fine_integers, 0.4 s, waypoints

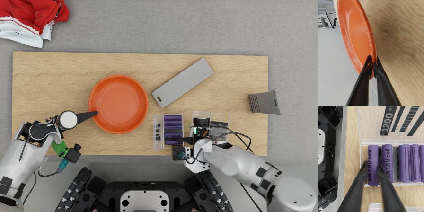R 191 -76 24, 3 64 -76, 99 5 9, 13. L 257 143 72, 31 -77 -56, -23 51 -83, 4. Camera 287 7 830, 0 -4 -100, 4 -100 4
19118,-7559,2377,-17583,-19150,-7319,1257,25701,14270,7216,-5225,25827,-13817,443

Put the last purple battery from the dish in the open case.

19823,-7408,2259,-17542,-19164,-7330,2478,25685,14276,7194,-5232,25822,-13805,0
